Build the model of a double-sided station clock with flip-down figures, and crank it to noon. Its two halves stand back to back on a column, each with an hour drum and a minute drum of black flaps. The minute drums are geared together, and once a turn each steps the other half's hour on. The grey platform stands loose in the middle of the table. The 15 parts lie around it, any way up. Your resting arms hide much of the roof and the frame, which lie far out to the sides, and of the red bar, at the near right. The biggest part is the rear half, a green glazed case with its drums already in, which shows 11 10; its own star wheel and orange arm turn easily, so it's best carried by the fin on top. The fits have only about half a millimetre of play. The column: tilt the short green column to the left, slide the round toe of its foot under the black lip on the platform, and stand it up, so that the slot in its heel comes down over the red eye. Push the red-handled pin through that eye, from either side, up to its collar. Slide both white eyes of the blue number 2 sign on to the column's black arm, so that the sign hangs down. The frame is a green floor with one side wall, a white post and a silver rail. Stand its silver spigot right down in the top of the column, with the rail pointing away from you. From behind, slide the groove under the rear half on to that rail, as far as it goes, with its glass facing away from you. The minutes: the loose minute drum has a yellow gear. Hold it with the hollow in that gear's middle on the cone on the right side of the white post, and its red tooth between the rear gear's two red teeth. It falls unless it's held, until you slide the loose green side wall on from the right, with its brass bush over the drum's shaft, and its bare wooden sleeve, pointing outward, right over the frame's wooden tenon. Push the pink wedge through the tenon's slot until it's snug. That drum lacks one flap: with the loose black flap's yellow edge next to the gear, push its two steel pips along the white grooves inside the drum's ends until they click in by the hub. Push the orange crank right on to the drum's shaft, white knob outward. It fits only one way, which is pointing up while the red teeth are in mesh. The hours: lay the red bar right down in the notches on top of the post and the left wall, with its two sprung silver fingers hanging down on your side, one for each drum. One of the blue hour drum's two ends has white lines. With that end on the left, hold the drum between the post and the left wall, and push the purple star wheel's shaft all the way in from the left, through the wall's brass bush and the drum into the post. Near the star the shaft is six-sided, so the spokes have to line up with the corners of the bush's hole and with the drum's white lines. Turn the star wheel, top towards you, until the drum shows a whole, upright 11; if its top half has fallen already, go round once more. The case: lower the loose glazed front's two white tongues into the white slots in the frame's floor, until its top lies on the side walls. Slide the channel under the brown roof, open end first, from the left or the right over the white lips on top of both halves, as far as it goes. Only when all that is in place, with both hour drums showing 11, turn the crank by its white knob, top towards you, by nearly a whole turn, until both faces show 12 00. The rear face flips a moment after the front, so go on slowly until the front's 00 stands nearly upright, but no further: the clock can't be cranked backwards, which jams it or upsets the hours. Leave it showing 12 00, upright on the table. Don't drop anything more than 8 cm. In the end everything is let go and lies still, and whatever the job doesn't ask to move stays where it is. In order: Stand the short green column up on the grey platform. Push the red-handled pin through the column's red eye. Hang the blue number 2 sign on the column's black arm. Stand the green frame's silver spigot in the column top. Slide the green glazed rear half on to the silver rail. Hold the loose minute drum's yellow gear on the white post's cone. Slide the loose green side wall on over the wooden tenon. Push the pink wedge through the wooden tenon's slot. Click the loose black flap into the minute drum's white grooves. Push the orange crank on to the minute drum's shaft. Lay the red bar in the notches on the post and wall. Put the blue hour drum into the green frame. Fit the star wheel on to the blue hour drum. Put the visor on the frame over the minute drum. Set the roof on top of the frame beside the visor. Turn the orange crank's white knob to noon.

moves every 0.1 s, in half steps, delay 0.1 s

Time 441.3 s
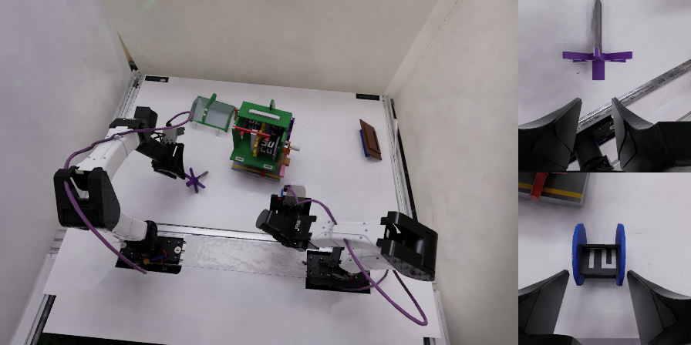C562 R530719337509550586599501489073 L440708357546588507586458471040

R500500500500500500460
R500500500500500500460
R500500500500500500460
R500500500500500500460
